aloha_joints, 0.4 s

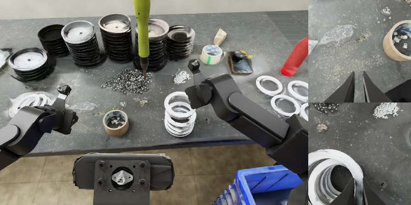R joints -50 39 57 -111 -54 -33 75, 478 -147 129, 48 24 -84, 43 -90 -1, 11. L joints 30 -56 -47 122 55 32 -59, 409 247 94, 58 -20 -79, -33 -94 0, 12. Camera 22 -28 665, 63 1 -78, 3 -100 0
[0.519, -0.978, -0.817, 2.127, 0.968, 0.552, -1.032, 0.12, -0.872, 0.687, 0.988, -1.930, -0.946, -0.571, 1.303, 0.11]

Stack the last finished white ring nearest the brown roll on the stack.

[0.519, -0.978, -0.817, 2.127, 0.968, 0.552, -1.032, 0.12, -0.856, 0.710, 1.034, -1.949, -0.955, -0.591, 1.257, 0.06]
